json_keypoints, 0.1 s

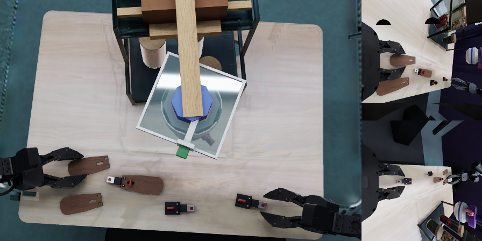R 195 -165 61, 12 66 -74, 99 -16 1, 35. L 268 326 19, 20 -69 -69, -96 -27 0, 45. Camera 167 53 1206, 20 1 -98, 6 -100 0
{"right": {"points": [181.0, -244.6, 150.4, 167.5, -161.2, 60.8, 222.2, -169.8, 61.7]}, "left": {"points": [244.7, 409.6, 101.9, 236.7, 317.5, 18.8, 299.6, 335.3, 18.7]}}

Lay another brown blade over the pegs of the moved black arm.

{"right": {"points": [180.9, -244.5, 150.5, 167.1, -161.0, 60.9, 222.4, -169.8, 61.7]}, "left": {"points": [244.6, 410.2, 101.7, 243.4, 319.7, 18.8, 292.9, 333.8, 18.8]}}
